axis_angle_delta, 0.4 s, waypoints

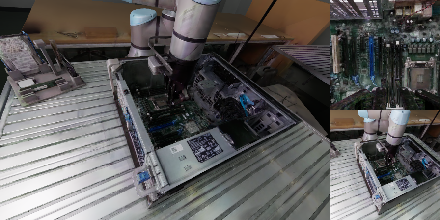R 410 -35 98, -1 0 -100, -100 0 1, 17. Camera 661 -230 409, -55 38 -74, 42 90 15

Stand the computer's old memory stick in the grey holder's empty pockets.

position: 0.1 0.0 -4.5; rotation: 0.81 -0.39 0.44 0.4; gripper: 1.8
